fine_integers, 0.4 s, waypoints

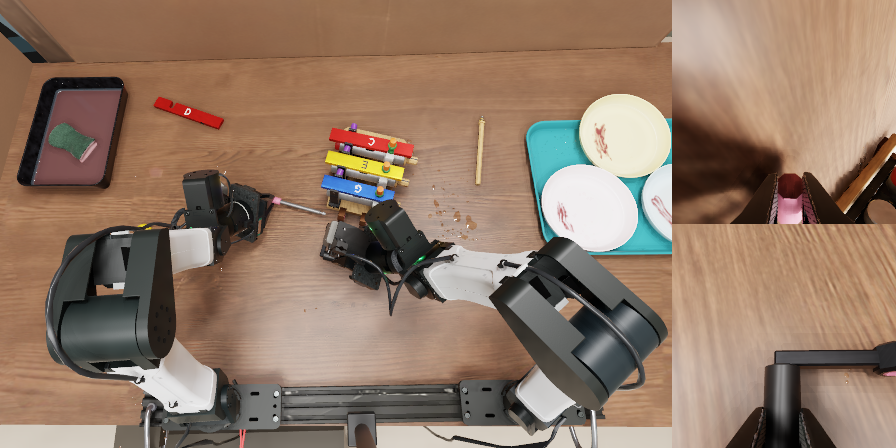R 259 47 21, 18 68 -72, 96 -29 -3, 17. L 386 189 17, 58 -45 -68, 67 -20 71, 12. Camera 63 38 795, 33 2 -95, -2 -100 -3
25871,4663,2102,-20477,-15005,-8034,1663,38624,18931,1658,19539,12908,3308,1219

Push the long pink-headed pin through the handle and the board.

26098,4515,2254,-20459,-15022,-8158,0,38628,18919,1791,19532,12893,3318,0
